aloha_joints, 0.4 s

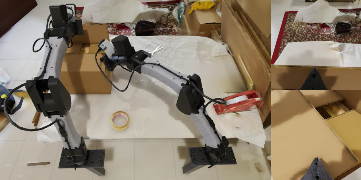R joints 49 136 133 -25 -11 -6, 420 212 236, 44 77 -47, 87 -50 0, 0. L joints 3 109 112 -29 3 1, 569 335 336, 90 0 -44, 0 -100 0, 0. Camera -162 49 844, 55 0 -84, -2 -100 -1
[0.053, 1.909, 1.962, -0.498, 0.046, 0.015, 0.00, 0.849, 2.373, 2.315, -0.438, -0.184, -0.098, 0.00]

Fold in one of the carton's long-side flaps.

[0.053, 1.909, 1.963, -0.498, 0.046, 0.015, 0.00, 0.834, 2.414, 2.353, -0.456, -0.223, -0.118, 0.00]
